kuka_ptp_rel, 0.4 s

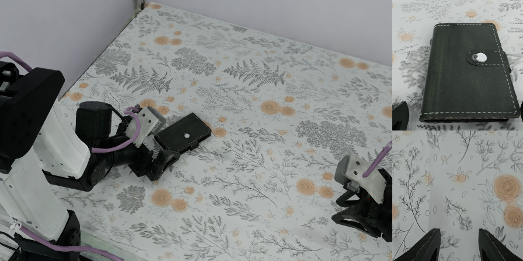R joints 19 96 57 -36 -37 -66, 278 -99 69, -1 64 -77, 100 1 -1, 33. L joints 11 92 10 48 33 19, 311 274 20, 78 -40 -49, -44 -90 3, 91. Camera -119 -4 703, 56 26 -78, 42 -91 0

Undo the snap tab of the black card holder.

R: GRIP(31.6)
L: PTP_REL {A1 -1.28, A2 4.52, A3 1.10, A4 4.12, A5 -0.84, A6 -0.94}
L: GRIP(91.2)
